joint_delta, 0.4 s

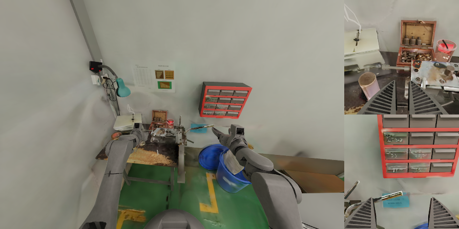R joints -77 3 8 -149 2 -50 0, 550 -309 319, 94 -12 -31, -13 -99 0, 100. L joints 53 1 -2 -122 0 64 -1, 644 246 194, 82 1 -57, 1 -100 0, 22. Base. Camera 57 27 757, 84 0 -54, 0 -100 1

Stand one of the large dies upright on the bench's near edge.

R500500500500500500500499 L500500500500500500500501 B519498500
